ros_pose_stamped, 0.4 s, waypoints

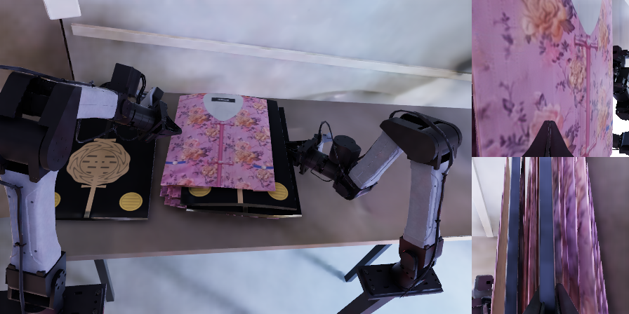R 406 -180 64, 73 65 -19, -7 -21 -97, 8. L 399 144 120, 20 -82 -54, -8 -56 82, 0. Camera -256 190 755, 65 -22 -73, -14 -97 17
right_pose: {position: {x: 0.4056, y: -0.1799, z: 0.0637}, orientation: {x: -0.721, y: 0.276, z: -0.294, w: 0.563}}
right_gripper: {position: 0.0078}
left_pose: {position: {x: 0.3993, y: 0.1439, z: 0.1203}, orientation: {x: 0.877, y: 0.011, z: 0.105, w: 0.469}}
left_gripper: {position: 0.0000}

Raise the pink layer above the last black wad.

right_pose: {position: {x: 0.4056, y: -0.1800, z: 0.0636}, orientation: {x: -0.721, y: 0.276, z: -0.294, w: 0.563}}
right_gripper: {position: 0.0000}
left_pose: {position: {x: 0.4072, y: 0.1458, z: 0.1162}, orientation: {x: 0.884, y: 0.027, z: 0.119, w: 0.452}}
